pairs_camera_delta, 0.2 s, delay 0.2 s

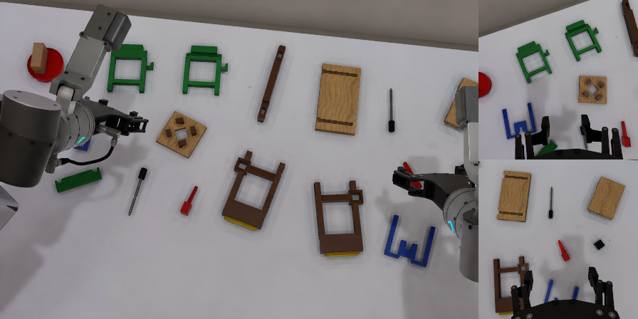R 266 20 897, 0 -24 97, 100 -1 0, 72. L -177 -69 930, 19 -16 97, 92 36 -12, 40. Camera 993, 0 -34 -94

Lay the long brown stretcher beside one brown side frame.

R: position x=-22 y=+18 z=+16 rotation rx=+24.9 ry=-3.5 rz=-4.4 | L: position x=+84 y=-12 z=+44 rotation rx=+2.8 ry=+0.6 rz=-2.5 grip=-15
